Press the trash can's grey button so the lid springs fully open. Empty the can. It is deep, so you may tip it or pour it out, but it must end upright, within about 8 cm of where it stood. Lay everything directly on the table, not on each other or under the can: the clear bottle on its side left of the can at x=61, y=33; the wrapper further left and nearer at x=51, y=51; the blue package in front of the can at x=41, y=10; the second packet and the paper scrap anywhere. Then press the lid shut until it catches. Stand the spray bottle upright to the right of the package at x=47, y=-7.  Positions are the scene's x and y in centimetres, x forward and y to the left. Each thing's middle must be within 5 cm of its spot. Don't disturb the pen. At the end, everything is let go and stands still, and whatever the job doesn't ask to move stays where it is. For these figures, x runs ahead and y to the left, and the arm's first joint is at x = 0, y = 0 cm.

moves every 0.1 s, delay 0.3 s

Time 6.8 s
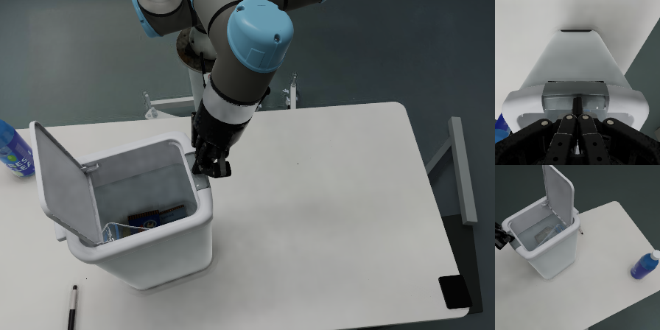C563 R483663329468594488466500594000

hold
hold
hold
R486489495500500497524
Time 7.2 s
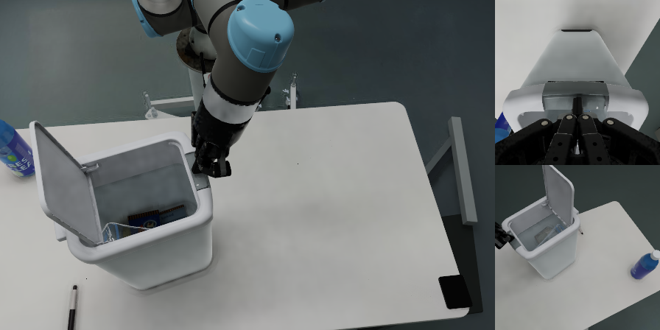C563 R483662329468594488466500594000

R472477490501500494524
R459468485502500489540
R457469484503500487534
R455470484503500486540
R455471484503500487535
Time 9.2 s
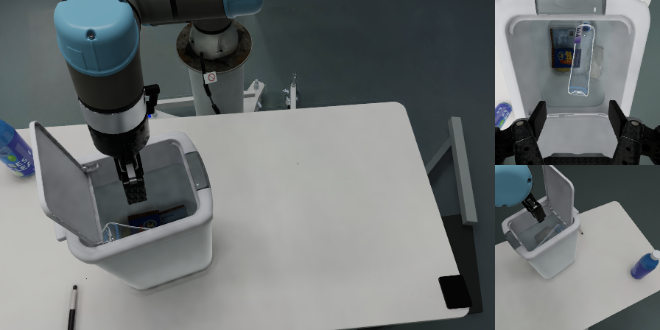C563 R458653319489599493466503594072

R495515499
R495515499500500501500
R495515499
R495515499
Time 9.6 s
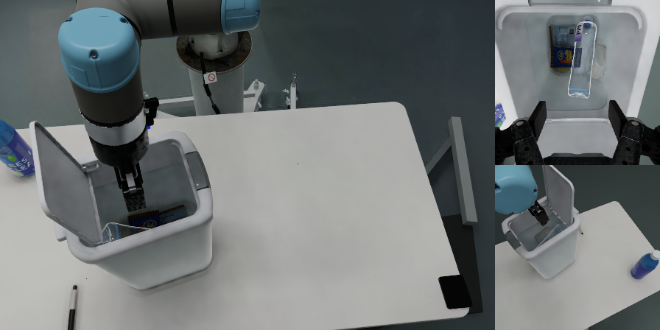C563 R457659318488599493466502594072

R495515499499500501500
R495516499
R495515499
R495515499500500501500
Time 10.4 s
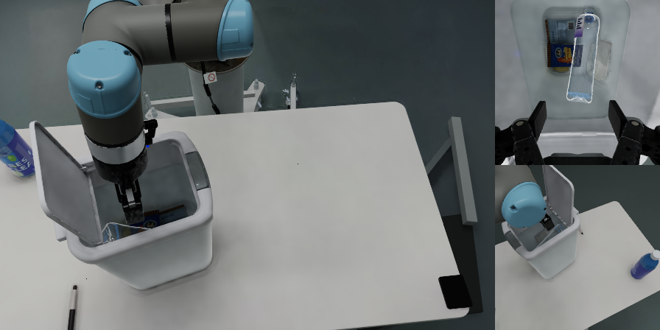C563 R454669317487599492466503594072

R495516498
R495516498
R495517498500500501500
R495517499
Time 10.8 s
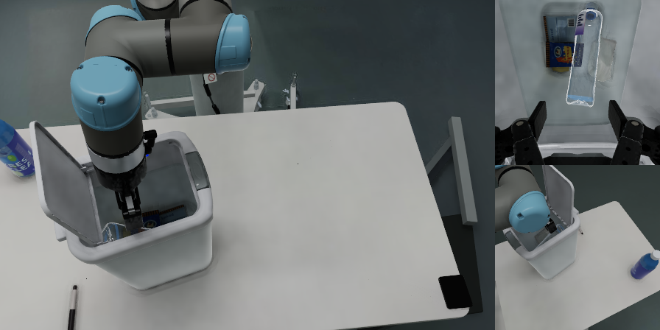C563 R452674317486599493466502594072

R495517499
R495517499500500501500
R495517499
R495517498
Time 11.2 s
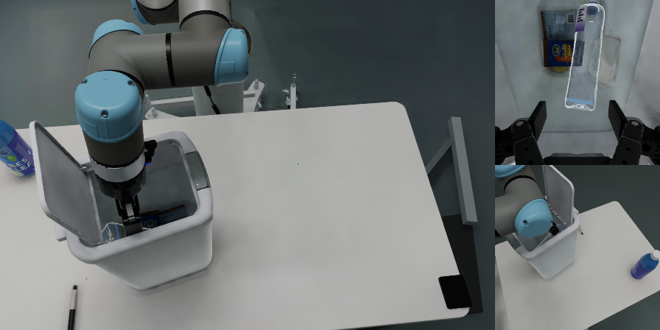C563 R451680316485599492466502594072

R495516498499500501500
R495516497498500501500
R495517498497500501500
R495516497
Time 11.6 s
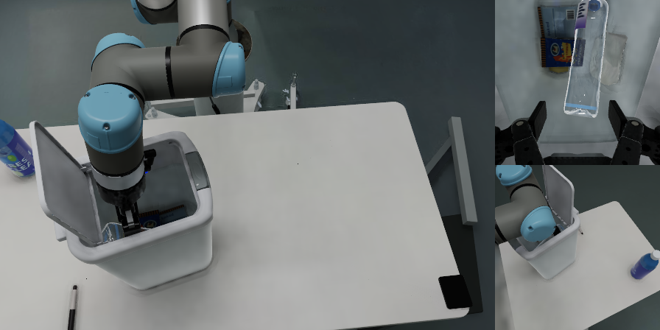C563 R449686315484598492466502594072

R495517498498501501500
R495515497
R495516497497501501500
R495515495495500501500
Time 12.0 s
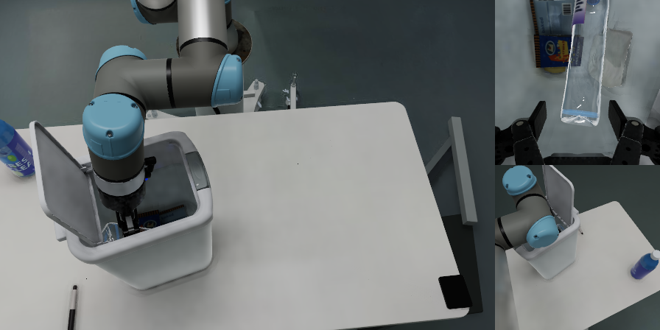C563 R447692314483598489466504594072

R495516495494500501500
R495514495494500501500
R494514495494500500500
R494515495494500500500
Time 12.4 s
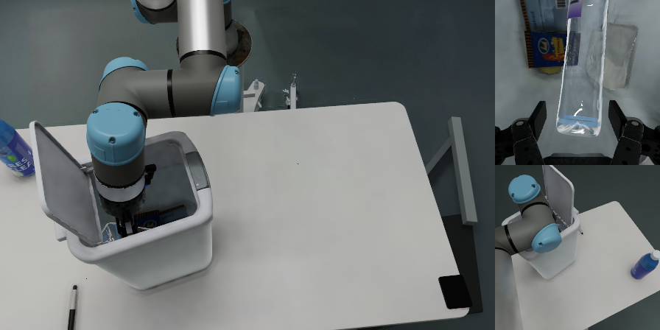C563 R446698312482597485466508594072

R495514495495500500500
R498509497
R499504499
R499501501500500501460
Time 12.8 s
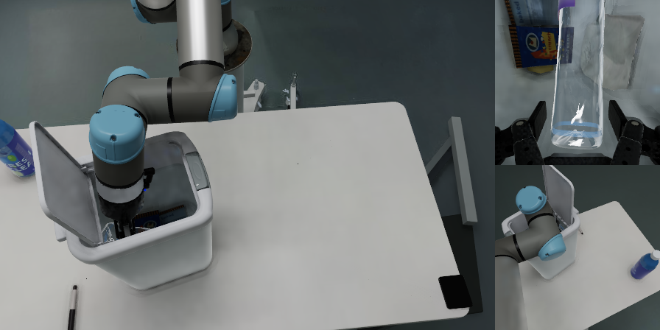C563 R444703310482596478466515593072

R499501501500500501460
R500501500500500500460
R501500500500500500460
R501500500500500500460
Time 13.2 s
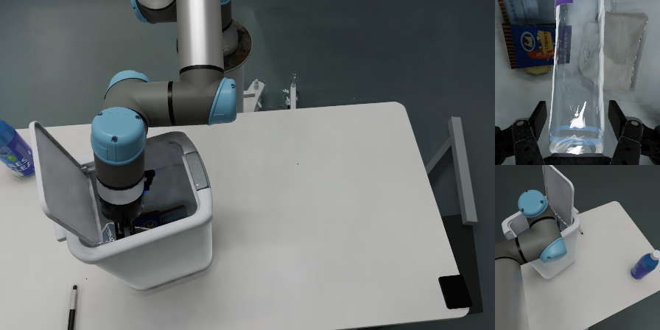C563 R443704310482595476466516593064

R501500500500500500460
hold
hold
hold
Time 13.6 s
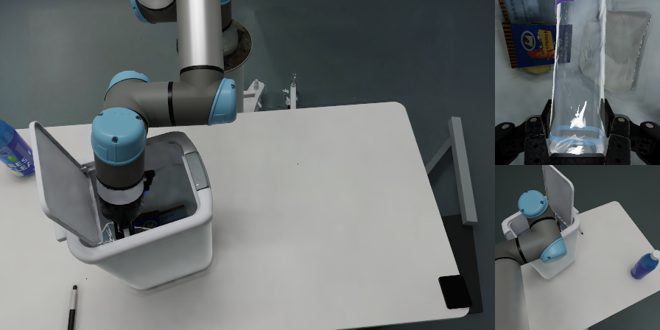C563 R443705310482595476466516593055

hold
R506484502498499507490
R510467504496497514490
R516452507494498520490
R517449507493500521490
R522448510493504520490
R523446511493506519490
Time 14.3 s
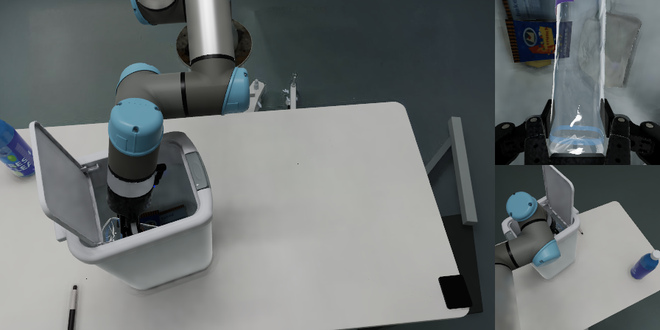C563 R445700311475593474464516592055

R517443512494510514490
R510440511494511512490
R499437510494513507490
R495438510495513506490
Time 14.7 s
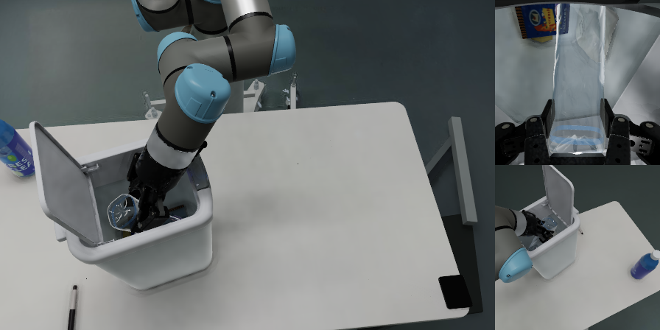C563 R453680315450580468464514592055

R492437511494512503490
R494438512493510503490
R499439516489505500490
R502440518486502499490
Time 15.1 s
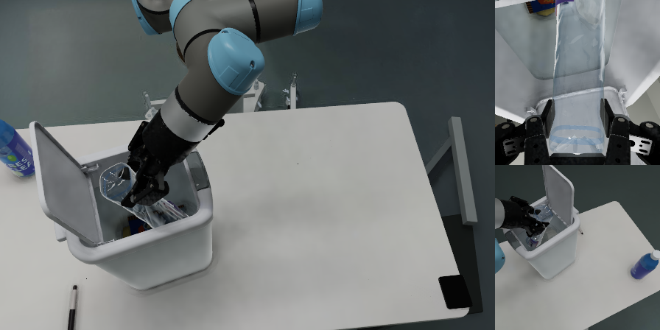C563 R453661318439573471475517595055

R506441522483498498490
R507442523482496498490
R508443524481495498490
R508443524482494498490
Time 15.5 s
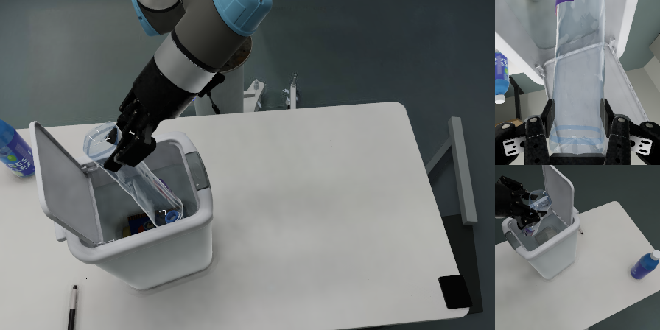C563 R452637324436569466483530594055

R505463515488497499490
R502483507495498499490
hold
hold
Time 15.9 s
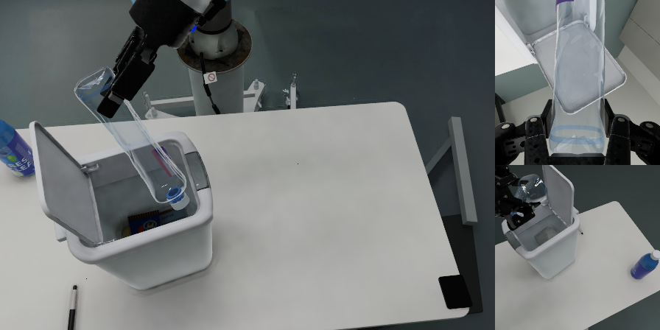C563 R455617332440561448479551584055

hold
hold
R501500500
R504504499498502497490
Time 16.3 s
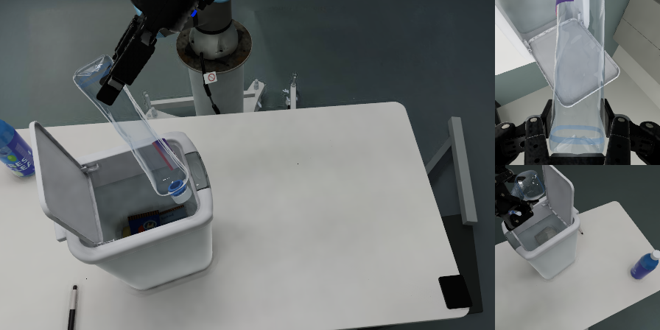C563 R456615333441560446479553582055

R509510497496504493490
R515517495495506489490
R521522493494507486490
R525527492493509483490
R529530492492511480490
R532533492492514478490
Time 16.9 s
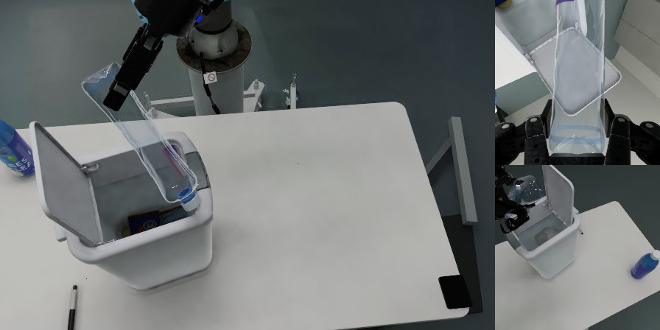C563 R459619332444563446488558581055

R535535493492515477490
R537537493492517476490
R538537495493517476490
R539536496494519475490
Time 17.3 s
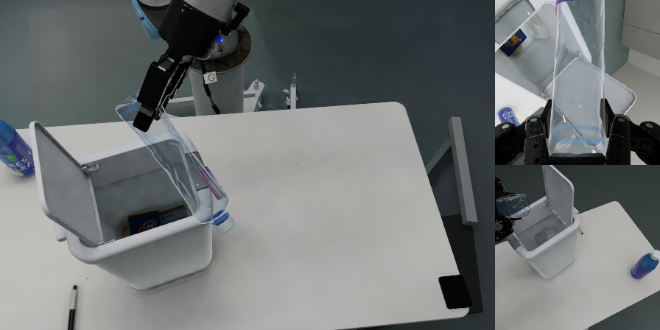C563 R467628330452570447511564576055

R539536498495519476490
R539535498496520476490
R538534500498519478490
R536531501499519479490
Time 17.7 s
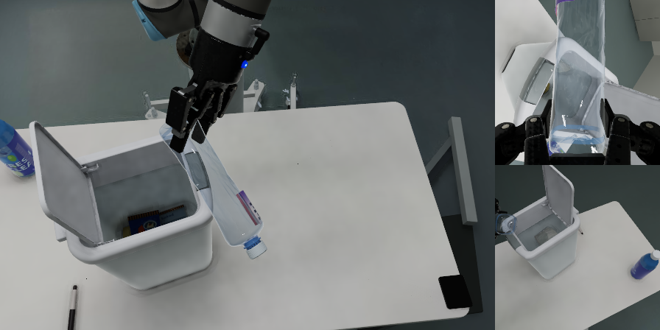C563 R481641328464579450546562564055

R533528502500518481490
R530524502500517483490
R526521502501515485490
R521517503501512488490
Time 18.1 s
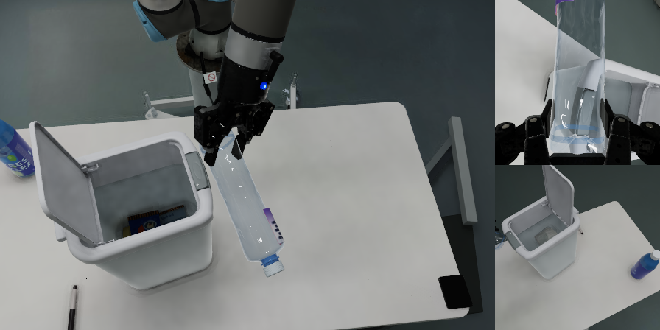C563 R495654328477587456578543545055

R516513502501509492490
R510508502500505495490
R505504500
R502502500
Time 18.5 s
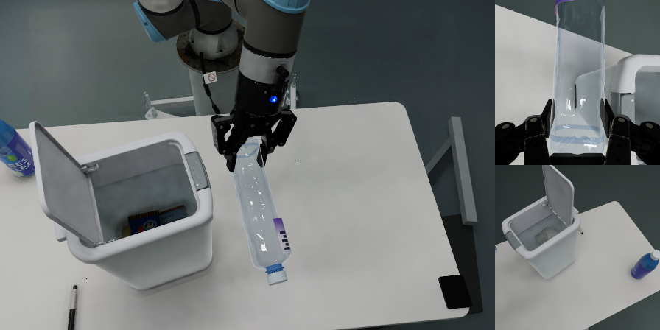C563 R504661329485591460591528530055

hold
hold
hold
R501504499
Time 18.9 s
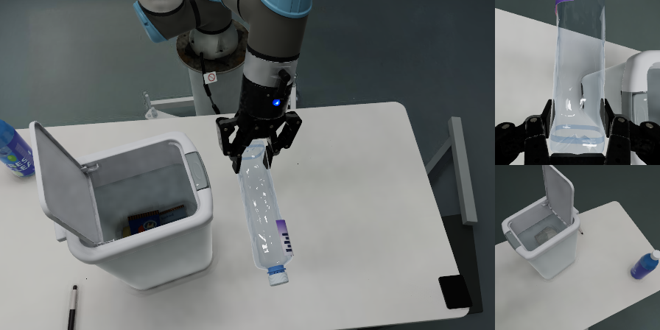C563 R506662330487591461593525527055

R503516495500501499490
R506533490499503497490
R508551486499505495490
R508565485498506494490
R507576487498506493490
R505583490498507493490
R501585496498507492490
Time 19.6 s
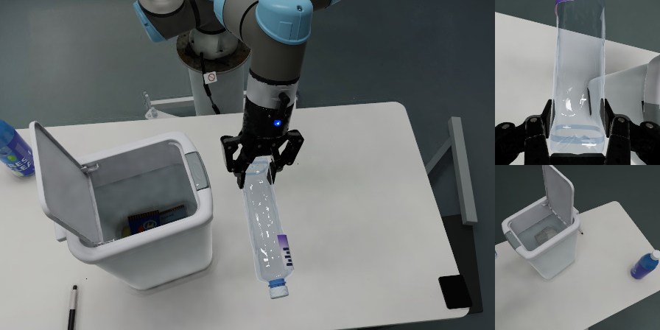C563 R508672327489591460595522524055

R498583501498508492490
R495579507498507492490
R494572511498507492490
R493563515498506493490
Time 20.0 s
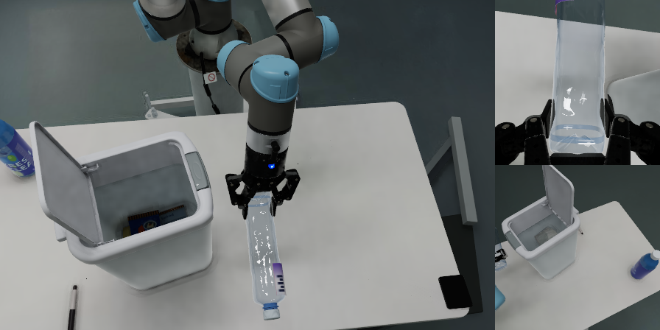C563 R510704323494591458598513514055

R493551515499505494490
R493538513500504496490
R495522509500502497490
R497510505
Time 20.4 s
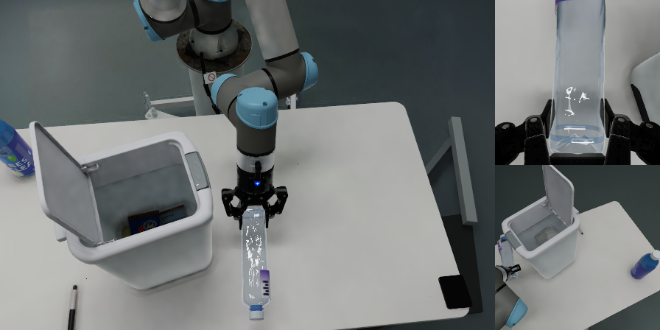C563 R508726326499590456600504507055

R499503501
hold
hold
hold
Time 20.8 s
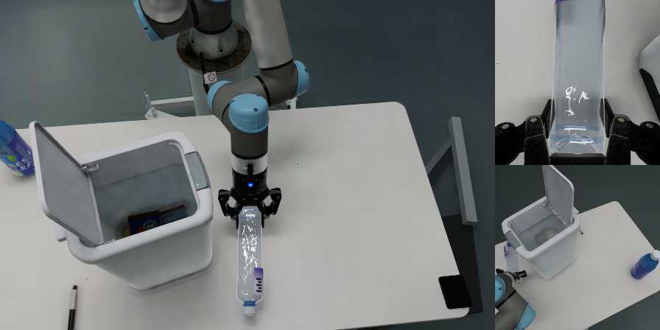C563 R506736330502590456600500503055

hold
R500505500
R501511500500501501490
R501512500
R500510501
R500504501
R500502501
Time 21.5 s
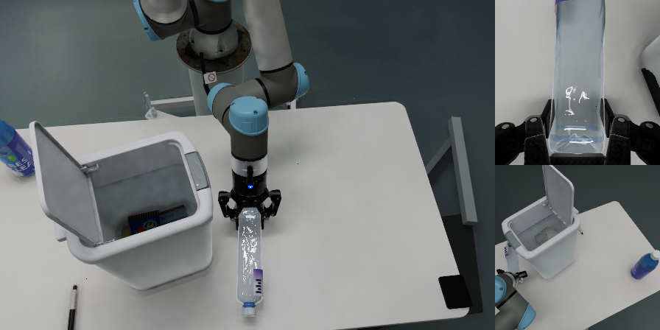C563 R506738329501590456600500503055

R500501501500500500519
R500501501500500500519
R500500501500500500519
R500500501500500500514
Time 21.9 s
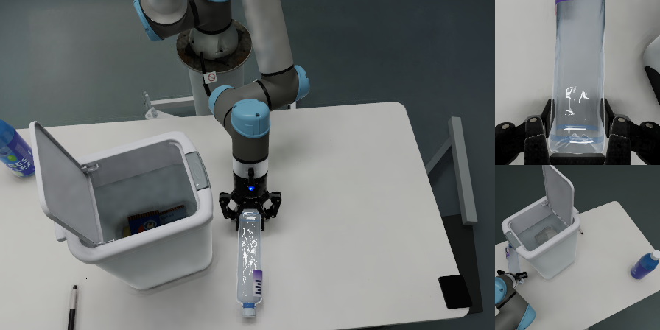C563 R506740329501590456600501502055

hold
hold
hold
hold
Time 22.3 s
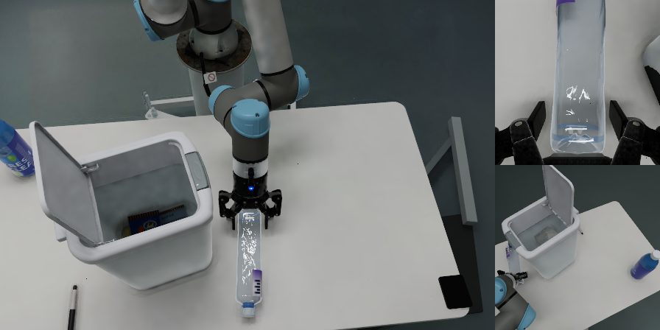C563 R506740330501590456600501502073

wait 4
R500477500500498500500
R500454501500496501500
R501444502501488503500
R502454504501483505500
R502464505502478507492
R502466505502479507492
